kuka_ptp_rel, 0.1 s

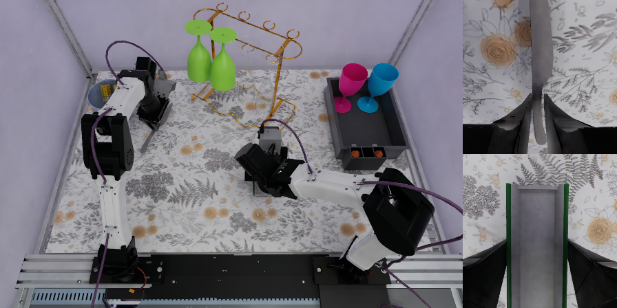R joints 53 90 52 -18 37 42, 280 -75 83, 75 -1 -66, -1 -100 0, 64. L joints -4 131 110 -57 5 19, 463 280 40, 23 -8 -97, -38 -92 -1, 13. Camera -173 11 945, 50 1 -86, 1 -100 -1

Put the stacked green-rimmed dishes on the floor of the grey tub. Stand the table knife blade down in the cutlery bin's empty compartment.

R: PTP_REL {A1 -1.39, A2 -1.56, A3 0.09, A4 -1.10, A5 -0.78, A6 -1.35}
R: GRIP(49.5)
L: PTP_REL {A1 -1.27, A2 -1.44, A3 -1.28, A4 -0.26, A5 -0.42, A6 -1.65}
L: GRIP(0.0)
